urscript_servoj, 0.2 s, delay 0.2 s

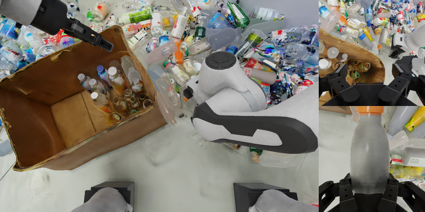R joints 20 11 15 -144 0 141 -47, 323 -61 246, -23 -10 -97, 60 -80 -6, 51. L joints 2 -12 9 -129 -36 105 14, 465 266 525, -1 -61 -79, -55 -66 51, 85. Camera 172 104 938, 29 2 -96, 1 -100 -1
servoj([0.3551, 0.1923, 0.2540, -2.5108, 0.0049, 2.4556, -0.8206]) # right
rq_move(101) # right
servoj([0.0366, -0.2048, 0.1649, -2.2525, -0.6333, 1.8352, 0.2434]) # left
rq_move(0) # left

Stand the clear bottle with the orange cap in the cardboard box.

servoj([0.2935, 0.0830, 0.2797, -2.2795, 0.0940, 2.1980, -1.3342]) # right
rq_move(219) # right
servoj([0.0592, -0.0064, 0.2080, -2.0856, -0.8395, 1.6724, 0.0139]) # left
rq_move(90) # left
